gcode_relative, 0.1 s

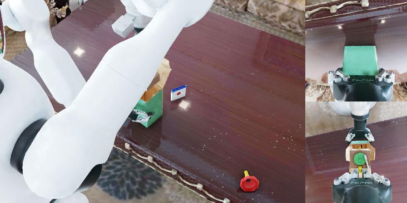R 508 -44 255, 15 -3 -99, 18 98 0, 10. L 481 -39 54, 80 -15 -58, 19 98 0, 89. Camera -165 -493 1064, 52 34 -78, 54 -84 0

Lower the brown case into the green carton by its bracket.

T1 G91 G1 X-1.1 Y-0.1 Z-1.3 A0.0 B0.0 C0.0 S0.0
T2 G91 G1 X0.0 Y0.0 Z0.0 A0.0 B0.0 C0.0 S48.0
